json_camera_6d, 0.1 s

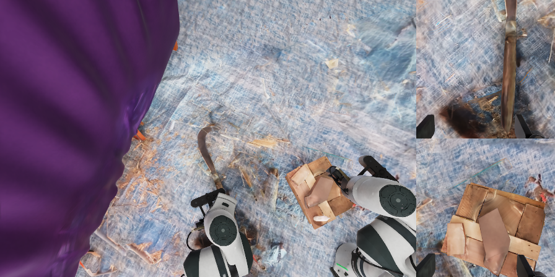R 473 163 879, 17 7 98, 67 73 -17, 89. L 23 299 944, -4 20 98, 93 -36 11, 89. Camera 1258, 0 -27 -96
{"right": {"position": [0.473, 0.163, 0.879], "rotation": [0.726, -0.683, -0.075, 0.666, 0.726, -0.172], "gripper": 0.089}, "left": {"position": [0.023, 0.299, 0.944], "rotation": [-0.374, -0.912, 0.171, 0.927, -0.359, 0.112], "gripper": 0.089}}

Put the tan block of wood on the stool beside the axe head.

{"right": {"position": [0.468, 0.174, 0.879], "rotation": [0.715, -0.699, -0.012, 0.684, 0.704, -0.193], "gripper": 0.089}, "left": {"position": [0.023, 0.299, 0.944], "rotation": [-0.375, -0.912, 0.169, 0.926, -0.360, 0.111], "gripper": 0.089}}
